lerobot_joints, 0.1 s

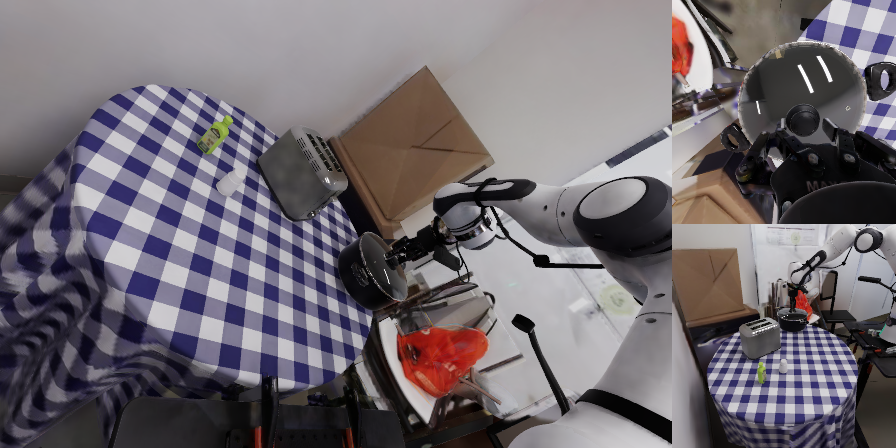R joints -22 41 -10 -94 9 135 -42, 591 -353 142, 0 1 -100, -10 99 1, 67. Camera 69 424 512, 64 -62 -45, -14 -67 73
{"j1.pos": -22.2, "j2.pos": 40.7, "j3.pos": -10.3, "j4.pos": -93.9, "j5.pos": 9.2, "j6.pos": 134.7, "j7.pos": -41.9, "grip.pos": 76}

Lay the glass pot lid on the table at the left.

{"j1.pos": -22.2, "j2.pos": 40.2, "j3.pos": -10.5, "j4.pos": -94.3, "j5.pos": 9.2, "j6.pos": 134.6, "j7.pos": -41.4, "grip.pos": 28}
